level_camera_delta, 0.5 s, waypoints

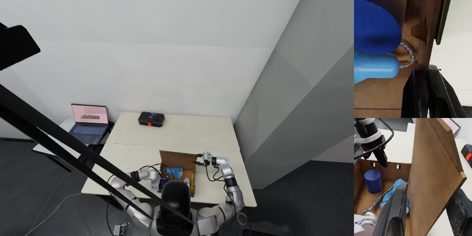R 112 790 398, -94 25 24, 19 -18 96, 36. L -120 943 356, 4 94 35, -99 0 12, 2. Camera 1034, 0 72 69, 100 0 0

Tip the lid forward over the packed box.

R495504469524492496499 L500501498499500500498
